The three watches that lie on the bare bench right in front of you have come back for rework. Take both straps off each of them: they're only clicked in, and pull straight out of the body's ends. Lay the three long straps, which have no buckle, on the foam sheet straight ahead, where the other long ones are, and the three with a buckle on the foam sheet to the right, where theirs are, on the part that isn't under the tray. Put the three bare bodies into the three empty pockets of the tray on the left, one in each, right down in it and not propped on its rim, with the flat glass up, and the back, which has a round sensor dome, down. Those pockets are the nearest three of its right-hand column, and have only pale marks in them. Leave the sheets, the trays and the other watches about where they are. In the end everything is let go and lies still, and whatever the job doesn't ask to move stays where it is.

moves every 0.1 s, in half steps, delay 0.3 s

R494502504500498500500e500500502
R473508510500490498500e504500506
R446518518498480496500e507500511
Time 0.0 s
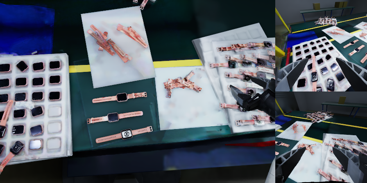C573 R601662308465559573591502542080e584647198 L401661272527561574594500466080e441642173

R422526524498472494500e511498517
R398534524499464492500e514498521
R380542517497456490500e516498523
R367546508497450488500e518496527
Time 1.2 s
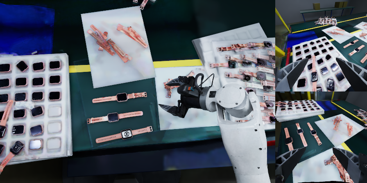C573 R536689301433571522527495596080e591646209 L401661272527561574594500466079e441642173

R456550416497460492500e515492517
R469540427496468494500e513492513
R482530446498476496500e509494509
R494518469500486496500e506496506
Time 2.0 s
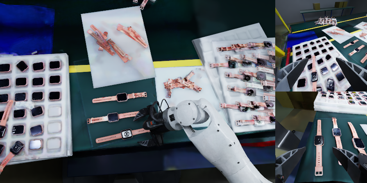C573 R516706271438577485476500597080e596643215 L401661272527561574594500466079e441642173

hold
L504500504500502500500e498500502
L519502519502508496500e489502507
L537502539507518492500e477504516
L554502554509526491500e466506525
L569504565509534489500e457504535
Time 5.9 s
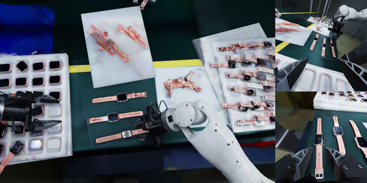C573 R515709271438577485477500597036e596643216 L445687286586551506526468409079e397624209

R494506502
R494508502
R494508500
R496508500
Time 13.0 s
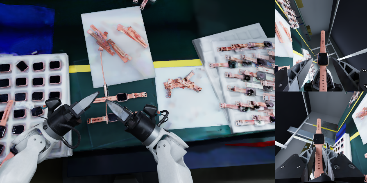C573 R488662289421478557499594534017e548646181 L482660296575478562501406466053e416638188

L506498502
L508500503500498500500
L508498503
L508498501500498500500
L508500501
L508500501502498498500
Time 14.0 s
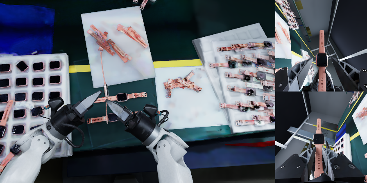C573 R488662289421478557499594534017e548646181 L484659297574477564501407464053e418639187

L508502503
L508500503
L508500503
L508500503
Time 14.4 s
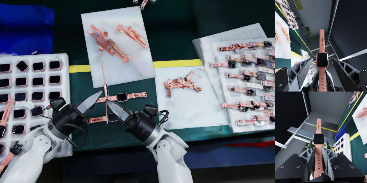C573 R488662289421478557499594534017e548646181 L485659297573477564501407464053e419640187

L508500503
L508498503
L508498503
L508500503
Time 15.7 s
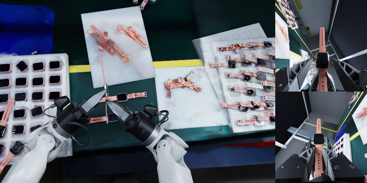C573 R488662289421478557499594534017e548646181 L489658298574477564502407464039e420641188

L500502500500500500464
L498500498500500500464
R501504490 L497498508
R501506482 L497496516
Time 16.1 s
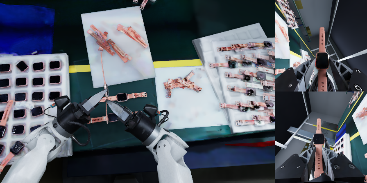C573 R488662289421478557499594534017e548646181 L489658298574477564501407465036e420641188

R505508484507492490490 L491496515507508513490
R507508488516482479490 L487500511516516525490
R512504499522480472490 L485502507518520531490
R512504501522480472490 L488504505518518529490
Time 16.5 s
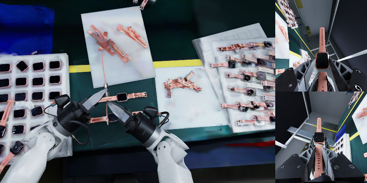C573 R488663287420479556500593536017e551647181 L488658300576478561503407463036e418641191

R512504499522478472490 L488502505518520529490
R512504499522478472490 L488504505518520529490
R512504499522478472490 L488502505518520529490
R512504499522480472490 L488504503516518529490
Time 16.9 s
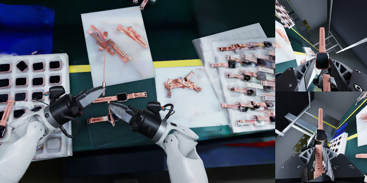C573 R491664287409488541512586550017e561649187 L486659300588490547516415450036e411637198

R508502501513488483490 L492500505511510517490
R506502498511488485490 L494500504511510515490
R506506496513484481490 L494504502510514521490
R508502501515486481490 L490500505511512519490
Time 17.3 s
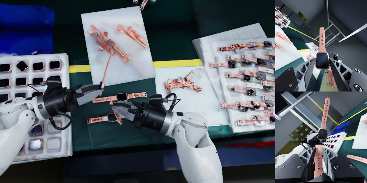C573 R493664287404499529518576563017e570650193 L484660301593501536524424440036e406634205

R508502501513488483490 L492500503511512517490
R506504498511488485490 L494502502511512517490
R508504499511488485490 L494500504511510517490
R506502498511490487490 L494500504509508513490
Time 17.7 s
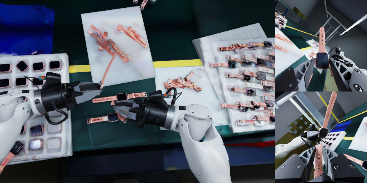C573 R494665287402509520521567572017e577650199 L483661300595512527528433431036e403631209

R506502500511490487490 L494498502509510513490
R506504498511488485490 L494502502509510515490
R506504500511488485490 L492502503509510517490
R506502500511490487490 L494500502507510515490
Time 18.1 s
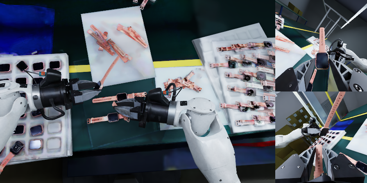C573 R495665286402516514521560577017e581650203 L482661301596519522530440426036e401629212

R506502500511490487490 L496498504509510515490
R508504499511490485490 L496500502511512515490
R508504499511488483490 L494498502511512515490
R506502498509490487490 L494498504509510513490
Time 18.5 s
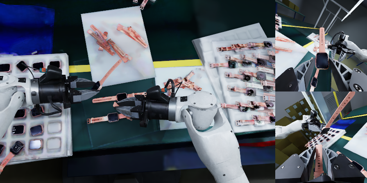C573 R497666286404526508520550584017e586648208 L480662301594530516531449420036e399626216

R504500502507494492490 L498498502506504506490
hold
hold
hold
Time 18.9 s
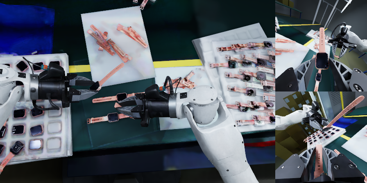C573 R498666286406533504519543588017e589647212 L479662301592537512529455415036e398625219

hold
R506510500500500498490e504498498
R522532504507498492490e514492501
R544564507515494483490e530482504
R568590505520492473490e544472505
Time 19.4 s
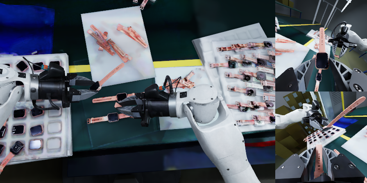C573 R498666286406534504519542589017e590647213 L479662301592537513529456415036e398624219

R592604505525486468490e554464508
R612610499527480464490e557456510
R631608494525478462490e559452511
R639600489521474461490e555448512
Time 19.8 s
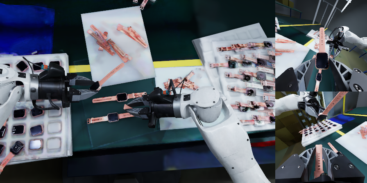C573 R508680288411545504518528594017e596643214 L479662301592537513529456415036e398624219

R640588483517472463490e549450512
R630566484515474467490e541454509
R605546486510480475490e532464506
R565528489505488484490e518476503
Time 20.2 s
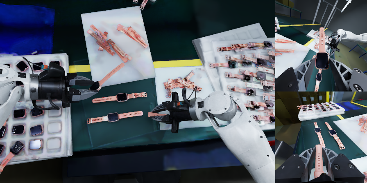C573 R536703285427568499502505600017e607633216 L479662301592537513529456415036e398624219

R529512494500496494490e508490501
R508504497
hold
hold
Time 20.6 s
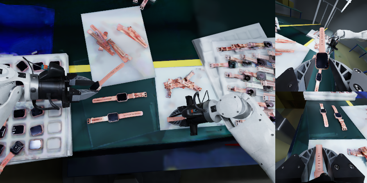C573 R550709284436577495493500600017e612628217 L479662301592537513529456415036e398624219

hold
R500502500 L500500500505508512490
R500504500 L500502500512516523490
R500506500 L500496502516520525490
R498506500 L500498500516520527490
R496504502 L500496500516518527490
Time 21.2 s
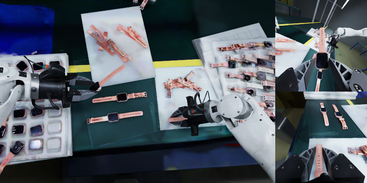C573 R551709283436577495493500600017e612628217 L479663301590542510529460413036e398623220

R496504502 L502496500516518527490
R498504502 L500498500516520527490
R498504502 L502498500516520525490
R496506504 L500498502516518525490
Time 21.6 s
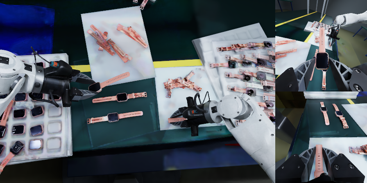C573 R551710283436577495493500600017e612628217 L479663301581559504523476406036e397620225

R496506504 L502498500516518527490
R496504502 L502496500516520527490
R498504502 L504496500516520525490
R498504502 L504496502509510515490
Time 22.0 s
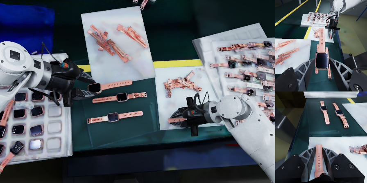C573 R551711283436577495493501600017e612628217 L478664301568573502513490401036e396618231

R496502502 L506496500
R496500502
R496500502
hold
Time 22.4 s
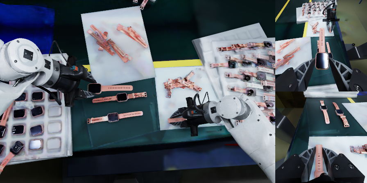C573 R551712283436577495493500600017e611629217 L478663301557582502504500400036e397615235

hold
hold
hold
R500498500500500500519
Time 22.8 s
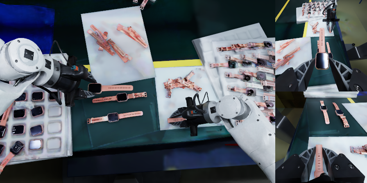C573 R551712283436577495493500600017e611629217 L478663301557582502504500400036e397615235

R500498500500500500519
R500484500500500500515
R502470500
R477446506
R451428510
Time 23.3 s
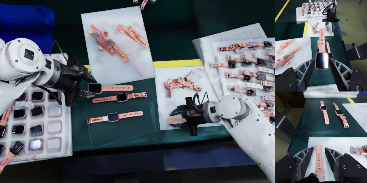C573 R550711284436576496493500600035e612629217 L478663301557582502504500400036e397616235

R436416517
R438414521502500500500
R436414521
R434414521
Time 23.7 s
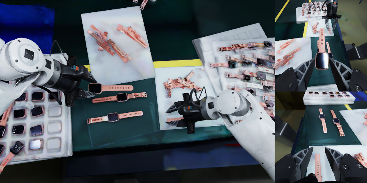C573 R542698285436577495494501600035e612627219 L478663301557582502504500400036e397616235

R432412521
R432412523504500502500
R430412525
R430410525
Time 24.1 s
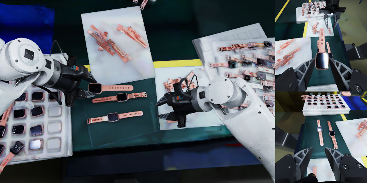C573 R530681289437577495495502600035e611629225 L478663301557582502504500400036e397616235

R430408525504500500500e480492575
R432408527e480484581
R462440521
R485472511
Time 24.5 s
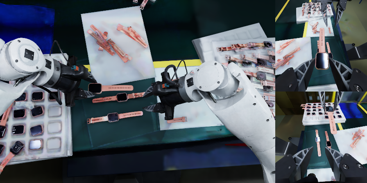C573 R516665292437577495496503600035e606630235 L478663301557582502504500400036e397616235

R498496500
hold
hold
R473500508498500502500e483508517
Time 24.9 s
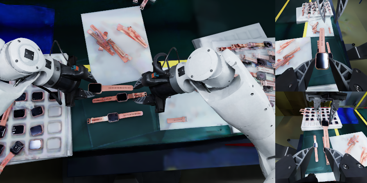C573 R511658295437577497496500600035e603629244 L478663301557582502504500400036e397616235

R414500527498502504500e442522556
R367496540e405522587
R377486531504496500500e414510580
R436484517506496500500e453500542
R481488509
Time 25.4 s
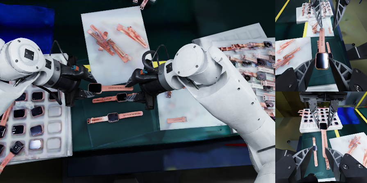C573 R497660298436577496497503600035e597631250 L478663301557582502504500400036e397616235

hold
hold
hold
R498502502
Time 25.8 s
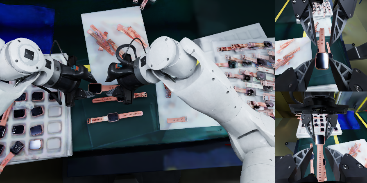C573 R489658300436577497495500600035e589632257 L478663301557582502504500400036e397616235

R498506502
R498508502
R498512502498502498500
R498512502
R498510502
R498510502
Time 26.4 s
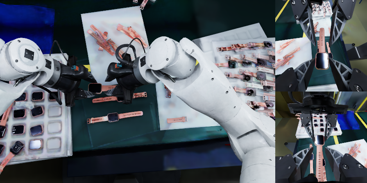C573 R489659301436577497496500600035e589632257 L478663301557582502504500400036e397616235

R498512500
R498512498
R500512498
R498512500
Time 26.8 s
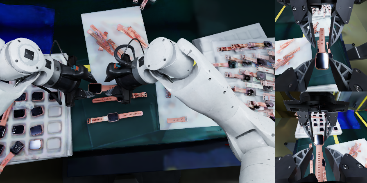C573 R488660301437577497496500600035e588633257 L478663301557582502504500400036e397616235

R498514500
R498514500
R500512498
R500508498
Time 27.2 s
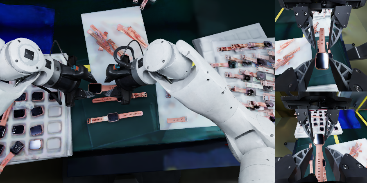C573 R488662301437577498496500600035e588633257 L478663301557582502504500400036e397616235

R500506500
R500504500
hold
R500502500500500498464
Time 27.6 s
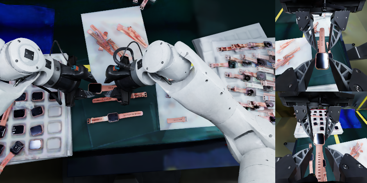C573 R488663301437577497496500600035e587634257 L478663301557582502504500400036e397616235

R500502500500500498464
R500500500500500500479
R500498500500500500483
R500498500500500500483
R500500500500500500483
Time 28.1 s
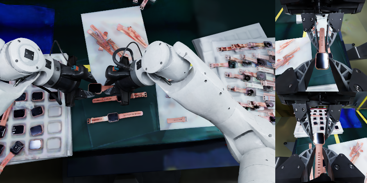C573 R488664301437578497496500600018e587634257 L478663301557582502504500400036e397616235

R502500500 L496500500
R506498500 L494500500
R508500501 L492500499
R510500501 L490502499
R512502501 L486504499
R514502501 L484504501
R510502501 L488504501
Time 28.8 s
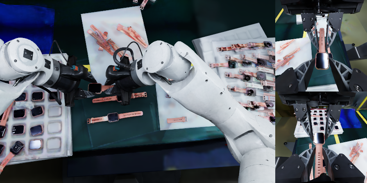C573 R488663301437578497496500600018e588634256 L478663301558582502503500400036e397615235

R506502498 L494502500
R504502498 L496502498
hold
hold
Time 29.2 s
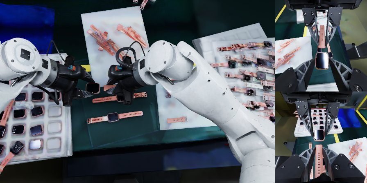C573 R490663301437578498496500600018e589633256 L476663301557582502504500400036e396615234

hold
L500500498500502498490e500502496
L500504496e501506492
L500512494500500496490e501514484
L501520488503502492490e504522476
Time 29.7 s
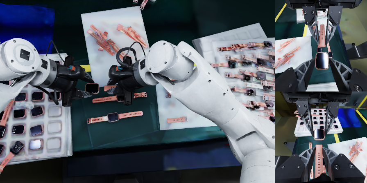C573 R490663301437578497496500600018e589633256 L476663301557582502504500400036e396615234

L499526484503502490490e505528466
L498530480501500490490e507532460
L492536475501498490490e508532452
L484542469501498490490e508532444
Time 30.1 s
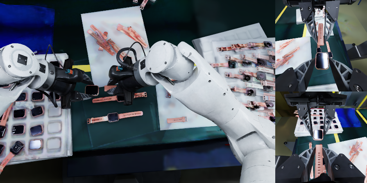C573 R490664301437578497496500600018e589633256 L475667299561579503503502400036e397619229

L477546464501498492490e509528436
L469550460501496492490e509524431
L459552453500494494490e510518425
L450556446498494498490e510512421
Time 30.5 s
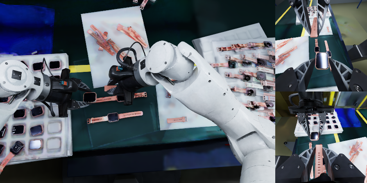C573 R490664301437578497496500600018e589633256 L472675294565576505504503400036e398624218

L444556440498494502490e510504421
L439554435496492504490e510496421
L437552431496494506490e510490423
L435546429495496508490e510484429
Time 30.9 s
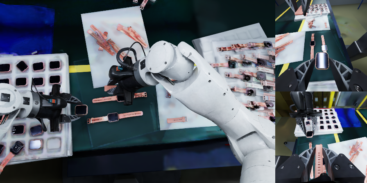C573 R490664301437578497496500600018e589633256 L463684286566574507506504400036e400627205

L435540427495496508490e507478432
L439534429495496508490e507476440
L445528436495498508490e506476450
L454520446495498508490e505478460
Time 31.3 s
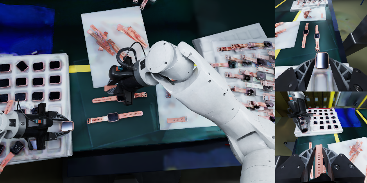C573 R490664301437578497496500600018e589633256 L448694271562578508510502401036e401624190

L465516459496498506490e504484472
L482508475e503490484
L493504489e503496492
hold
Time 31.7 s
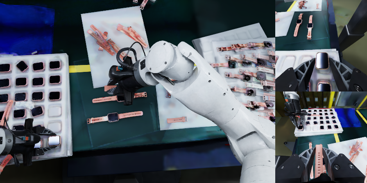C573 R490664301437578497496500600018e589633256 L439699260558582506511500401036e402620182

hold
hold
hold
R497504508e498502500
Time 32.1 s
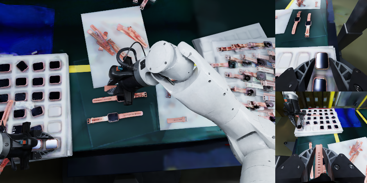C573 R490664301437578497496500600018e589634256 L438699259557582506511500401036e402619180

R492514523500506502490e490504503
R482528549500514504490e479508506
R475542566500518506490e469510510
R470554578498522506490e459512513
R469566586498526506490e453512516
R471576590498528506490e447512516
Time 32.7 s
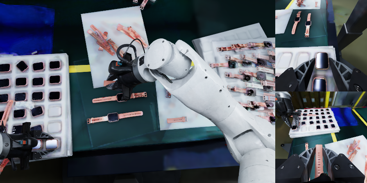C573 R488668308436577502503500600018e586634256 L438699259557582506511500401036e402619180

R475584588498530504490e445512516
R480588581498530500490e443510516
R487588569498530498490e443508514
R491582560498530498490e447506512
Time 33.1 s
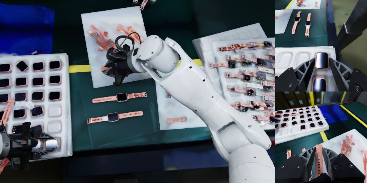C573 R484685329435574516526501597018e577637259 L438699259557582506511500401036e402619180

R496576548498526496490e451504510
R499564536500520496490e457502509
R500546524500516496490e467500506
R499528512498510498490e480500504
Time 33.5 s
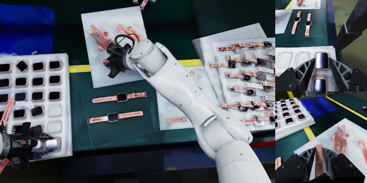C573 R484700341441575528544501590018e568638261 L438699259557582506511500401036e402619180

R494508506e488498503
R496500504
R496498502
hold
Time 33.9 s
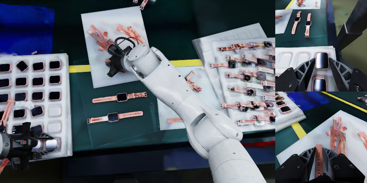C573 R484709346445577534553501585018e563639262 L438699259557582506511500401036e402619180

hold
hold
hold
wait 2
L500502500
